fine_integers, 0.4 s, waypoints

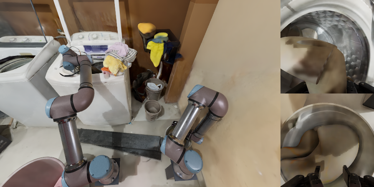R 353 -400 242, 0 0 -100, -35 94 0, 49. L 848 530 780, 42 -29 -86, 76 -42 50, 38. Camera -122 58 1420, 68 -4 -73, -5 -100 1
35277,-40028,24247,5527,-30924,-45,4944,84843,53006,77968,22884,13297,3063,3817

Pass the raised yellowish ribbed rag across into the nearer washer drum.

35295,-40043,24256,5538,-30928,-19,5036,84889,52994,77537,22943,13307,3002,0
